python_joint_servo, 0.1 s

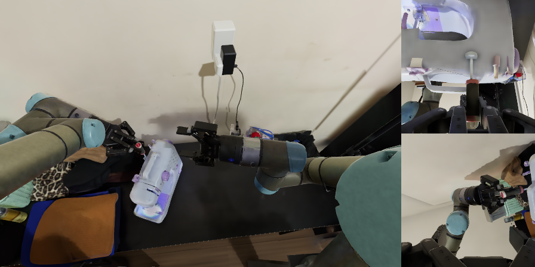R joints 95 -72 137 -235 -19 -85, 365 67 405, 24 97 -6, -25 0 -97, 85. L joints 85 -81 118 -110 -149 111, 421 217 293, -23 -84 -49, 97 -26 0, 19. Camera 99 23 852, 55 -3 -84, -6 -100 0
right.servo_j([1.650, -1.250, 2.391, -4.098, -0.329, -1.490])
right.gripper.move(0.085)
left.servo_j([1.484, -1.405, 2.060, -1.914, -2.602, 1.942])
left.gripper.move(0.019)

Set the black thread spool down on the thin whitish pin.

left.servo_j([1.484, -1.397, 2.066, -1.927, -2.601, 1.942])
left.gripper.move(0.000)
